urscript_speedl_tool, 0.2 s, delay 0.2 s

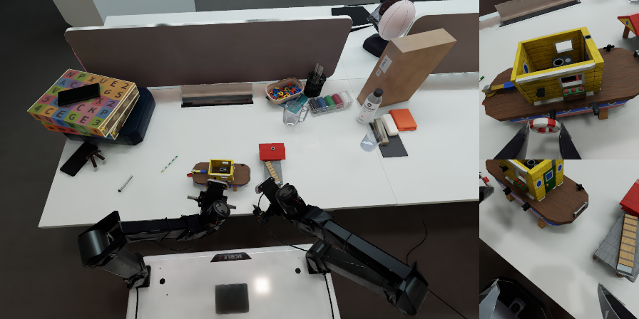R 80 860 339, -48 68 56, 76 1 65, 87. L -101 882 384, 5 45 89, 96 21 -16, 25. Camera 981, -1 87 50, 100 1 0

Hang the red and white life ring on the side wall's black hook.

speedl(in_tool([0.000, 0.000, 0.000, 0.00, 0.00, 0.00]), a=5) # right
rq_move(0) # right
speedl(in_tool([0.003, -0.002, 0.008, 0.00, -0.01, -0.03]), a=5) # left
rq_move(215) # left
